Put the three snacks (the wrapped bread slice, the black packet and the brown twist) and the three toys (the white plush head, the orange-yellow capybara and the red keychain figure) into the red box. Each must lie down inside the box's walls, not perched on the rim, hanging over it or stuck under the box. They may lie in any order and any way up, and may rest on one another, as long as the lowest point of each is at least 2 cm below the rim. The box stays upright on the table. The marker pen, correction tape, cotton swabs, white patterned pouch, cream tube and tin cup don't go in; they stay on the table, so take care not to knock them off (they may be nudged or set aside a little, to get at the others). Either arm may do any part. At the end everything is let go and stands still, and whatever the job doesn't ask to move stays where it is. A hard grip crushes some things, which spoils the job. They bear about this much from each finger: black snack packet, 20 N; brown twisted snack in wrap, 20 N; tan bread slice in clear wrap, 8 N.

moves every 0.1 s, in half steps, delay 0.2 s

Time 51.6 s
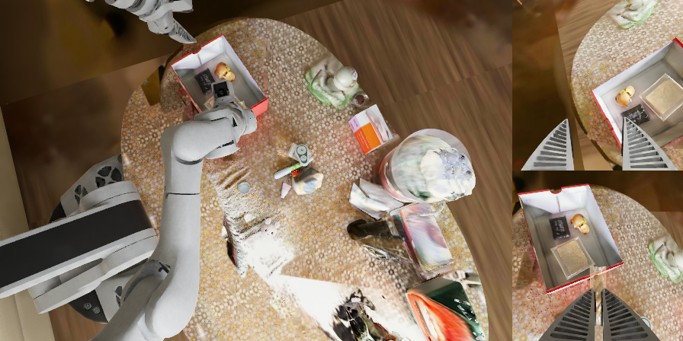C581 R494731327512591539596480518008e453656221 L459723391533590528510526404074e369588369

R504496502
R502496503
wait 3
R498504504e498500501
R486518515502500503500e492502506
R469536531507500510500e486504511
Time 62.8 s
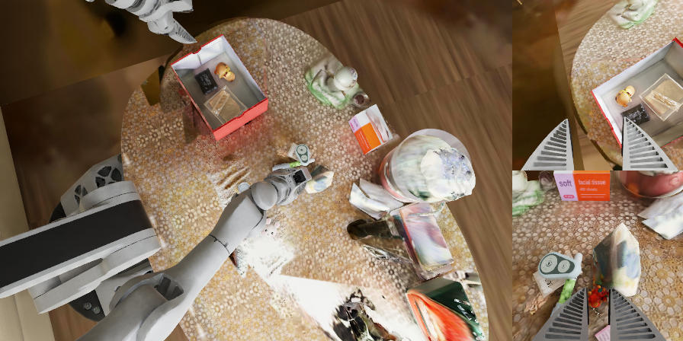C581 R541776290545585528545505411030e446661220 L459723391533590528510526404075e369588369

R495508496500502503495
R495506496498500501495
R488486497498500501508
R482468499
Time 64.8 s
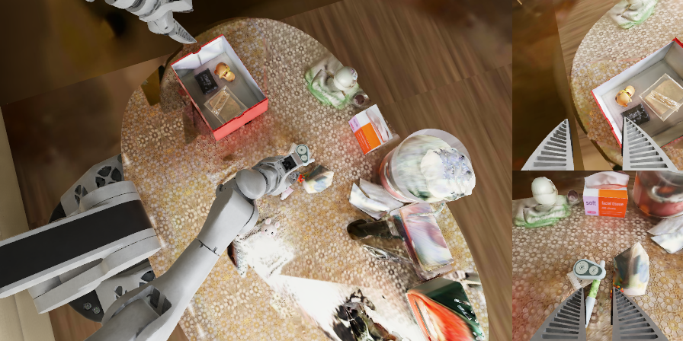C581 R533760296545584529551503414039e441667213 L459723391533590528510526404075e369588369

R500500503e501500502
R501500512504504499500e501500502
R504500522508510497500e500500500
R508502524509516496500e502500499
R512504516509522496500e503500498
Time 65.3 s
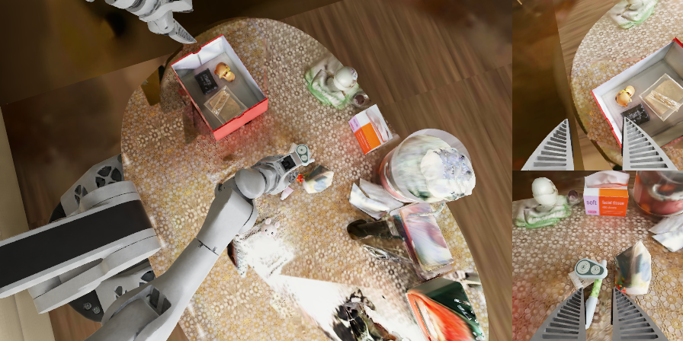C581 R532760297545584530550504413039e441667213 L459723391533590528510526404075e369588369

R517506502508526494500e503500498
R519512486506530495500e502500496
R521516469505532496500e504500495
R522518456502532496500e504500495
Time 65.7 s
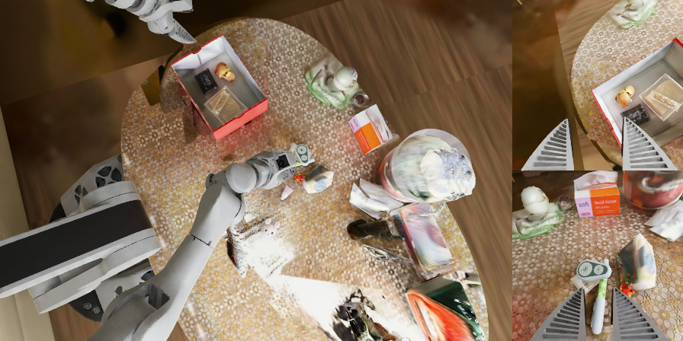C581 R531764300551582527535509407039e440667212 L459723391533590528510526404075e369588369

R520518450499530496500e504500495
R516512455500524497500e505500496
R515502471500514497500e505500496
R512498489e503498500
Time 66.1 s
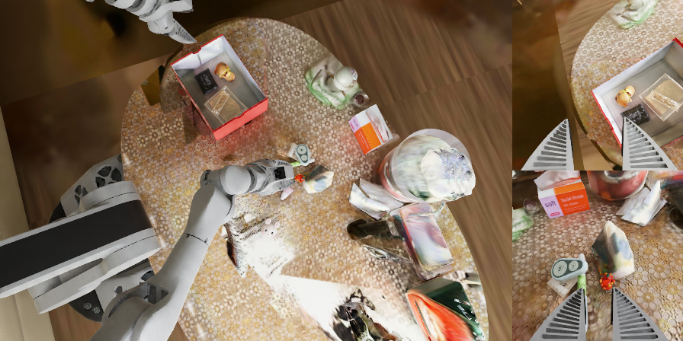C581 R532769291556581516514510401039e440667211 L459723391533590528510526404075e369588369

R507496500
R507494502
R508492504
R508494504
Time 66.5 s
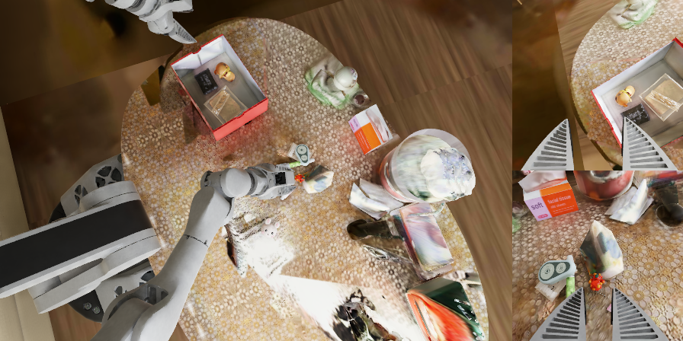C581 R533770288557581513510509401039e440668210 L459723391533590528510526404075e369588369

R508494504
R505494504
R502496503
R502498503
R503498500
hold
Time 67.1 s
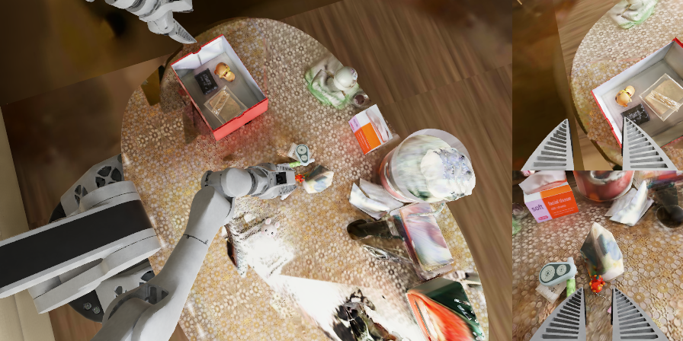C581 R534769288558581513510510401039e441667211 L459723391533590528510526404075e369588369

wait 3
R504506502e502496509
R512518506e503490528
R522528509501502502500e505480546
R526530511e507474560
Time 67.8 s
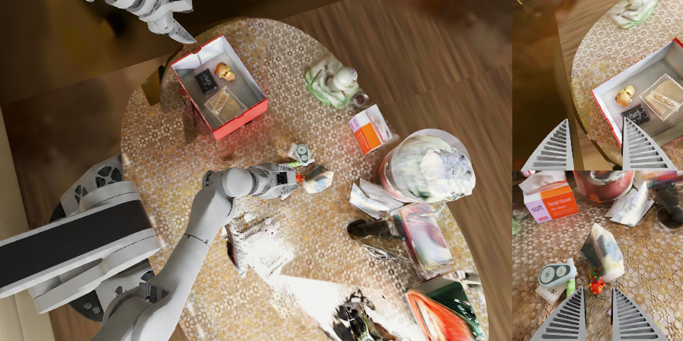C581 R535770288558581514510510401039e441667212 L459723391533590528510526404075e369588369

R527524510e506470561
R523516508502500499500e503472553
R516506505e500482533
R504502502e498494514
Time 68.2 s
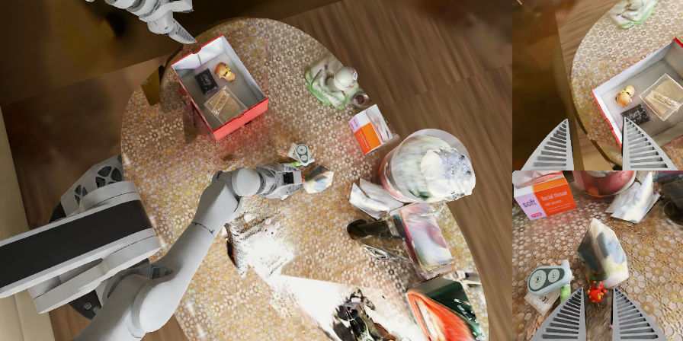C581 R540777289557581514510510401039e442662222 L459723391533590528510526404075e369588369

R502498503
R496502501
R492506499
R493506498
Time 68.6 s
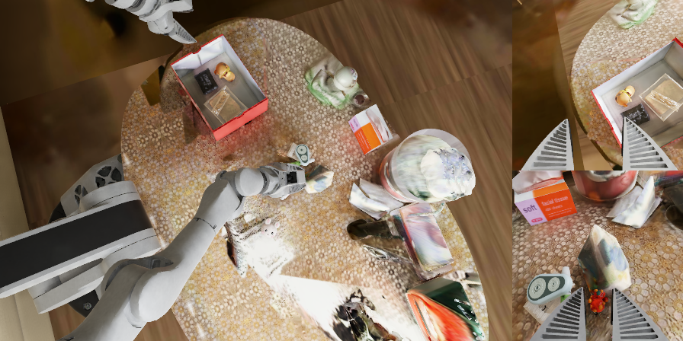C581 R542776290558580514510511401039e442660226 L459723391533590528510526404075e369588369

R494506495
R494504499
hold
hold
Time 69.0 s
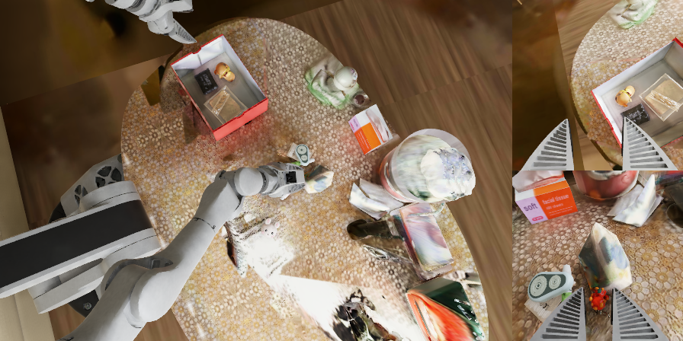C581 R541776290558580514510511401039e442660226 L459723391533590528510526404075e369588369

hold
hold
R498500501500500500495
R496500501500500500495
R497500500500500500495
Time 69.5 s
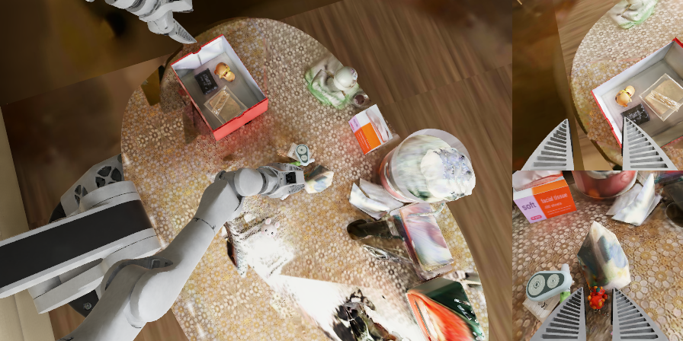C581 R541777290558580514510510401039e442660226 L459723391533590528510526404075e369588369

R500500497500500500495
R500500497500500500495
R499500496500500500495
R500500497500500500495
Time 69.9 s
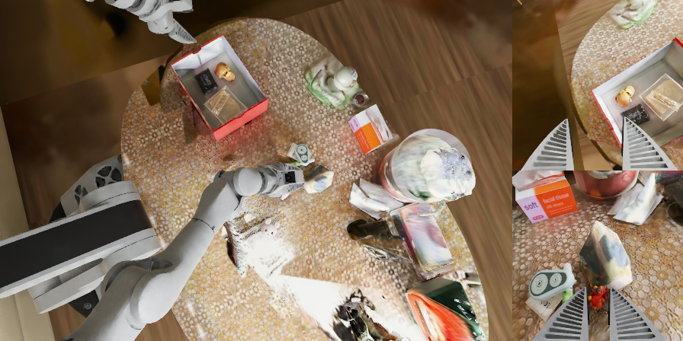C581 R541777290558580515510511401029e442661225 L459723391533590528510526404075e369588369

R500502497500500500495
R500500500500500500495
R502500499500500500495
R502500499500500500495
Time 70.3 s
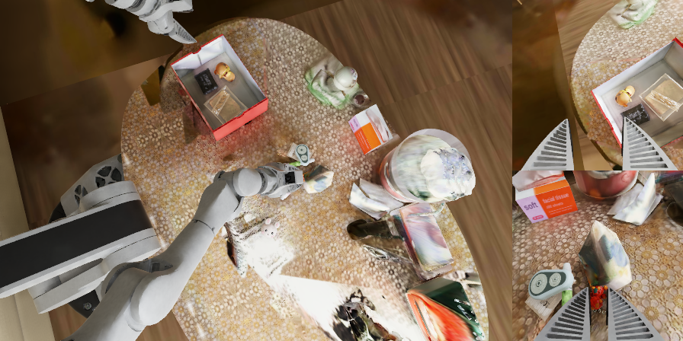C581 R541777290558580515510511401024e442661225 L459723391533590528510526404075e369588369

R502500499500500500508
hold
hold
hold
